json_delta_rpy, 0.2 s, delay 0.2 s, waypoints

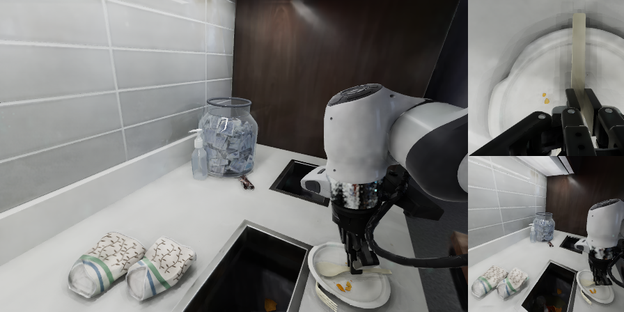R 348 82 28, -23 -12 -97, -47 88 0, 11. Camera 395 498 399, 47 -79 -40, -85 -53 5

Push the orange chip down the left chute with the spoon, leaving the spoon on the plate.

{"arm": {"position": {"x": 0.8, "y": 2.7, "z": 0.9}, "rotation": {"roll": 0.0, "pitch": 0.1, "yaw": -0.2}, "grip": 0.00}}
